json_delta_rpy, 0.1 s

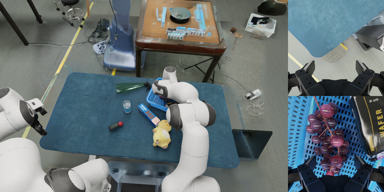R 682 -165 34, -1 -2 -100, -100 4 1, 78. L 226 543 310, -3 -1 -100, -62 -78 3, 85. Camera -84 -29 1194, 55 3 -84, 8 -100 2

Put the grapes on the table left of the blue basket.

{"right": {"position": {"x": -1.3, "y": -0.6, "z": 0.0}, "rotation": {"roll": 0.0, "pitch": 0.4, "yaw": 0.1}}}
